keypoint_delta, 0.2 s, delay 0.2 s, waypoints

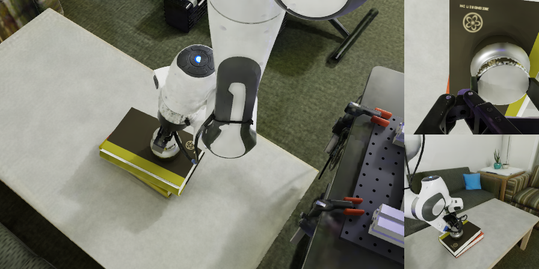R -91 845 490, -24 96 11, -39 1 -92, 63. Camera 1001, 0 86 51, 100 0 0

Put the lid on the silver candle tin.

R489509504497504457528503529
